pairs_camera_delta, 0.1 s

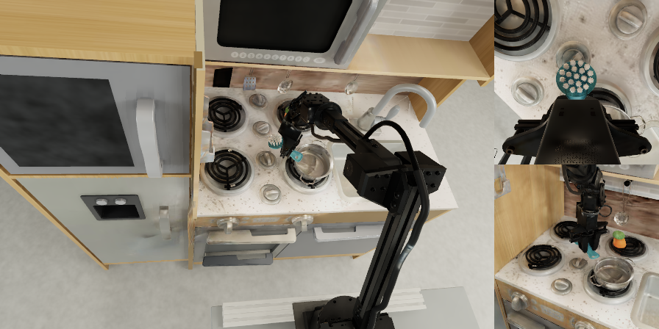R 96 -38 747, -16 48 86, 51 -71 49, 19. Camera 767, 16 -48 -86

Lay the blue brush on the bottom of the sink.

position x=+39 y=+1 z=+8 rotation rx=-0.2 ry=+1.7 rz=+3.6 grip=-19
